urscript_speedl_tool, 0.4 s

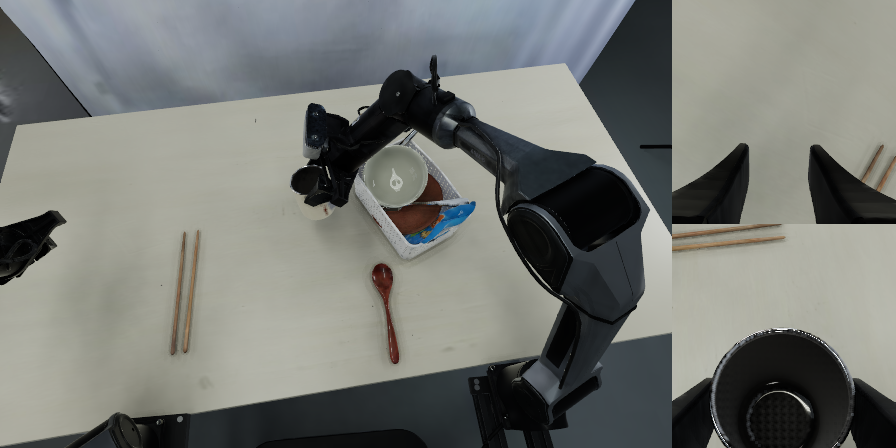R -38 553 367, -61 79 -8, 0 9 100, 66. L -450 534 235, -17 87 46, 78 -17 61, 30. Camera 718, 0 89 46, 100 0 0

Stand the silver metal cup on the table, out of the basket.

speedl(in_tool([-0.045, 0.022, 0.185, 0.25, 0.31, -0.40]), a=5) # right
rq_move(189) # right
speedl(in_tool([0.000, 0.000, 0.000, 0.00, 0.00, 0.00]), a=5) # left
rq_move(178) # left
